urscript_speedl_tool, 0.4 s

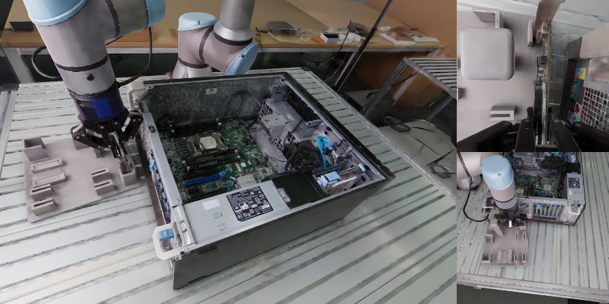R -175 417 360, 8 100 5, 84 -9 54, 16. Camera 491, 13 72 68, 98 -18 0

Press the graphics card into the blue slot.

speedl(in_tool([-0.001, -0.001, -0.082, 0.00, 0.00, 0.00]), a=5)
rq_move(254)
